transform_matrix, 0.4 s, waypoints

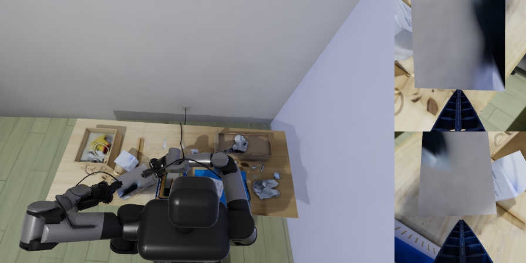R 310 243 101, 0 58 -81, 80 48 35, 0. L 184 448 98, 31 -21 -93, -84 -51 -17, 0. Camera -11 -33 1299, 45 0 -89, 2 -100 2
right matrix: -0.597 0.802 0.003 0.310 0.653 0.484 0.582 0.243 0.465 0.350 -0.813 0.101; gripper: 0.000
left matrix: 0.439 -0.842 0.313 0.184 -0.834 -0.511 -0.208 0.448 0.335 -0.170 -0.927 0.098; gripper: 0.000

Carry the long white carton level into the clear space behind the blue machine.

right matrix: -0.595 0.803 -0.002 0.306 0.653 0.485 0.581 0.247 0.468 0.345 -0.814 0.093
left matrix: 0.439 -0.843 0.311 0.186 -0.834 -0.511 -0.208 0.444 0.334 -0.169 -0.927 0.093
